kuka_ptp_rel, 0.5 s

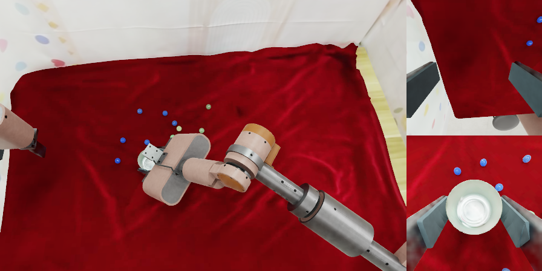R joints 138 -103 -144 -62 33 61 -4, 457 159 54, 34 54 -77, 85 -53 0, 53. L joints -115 -86 102 -110 -14 132 -20, 456 406 148, 1 -3 -100, 1 -100 3, 78. Camera 258 61 695, 37 -4 -93, -4 -100 2

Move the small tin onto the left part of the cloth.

R: PTP_REL {A1 -0.54, A2 -0.06, A3 -0.71, A4 3.09, A5 0.61, A6 -3.14, A7 -1.41}
R: GRIP(46.8)
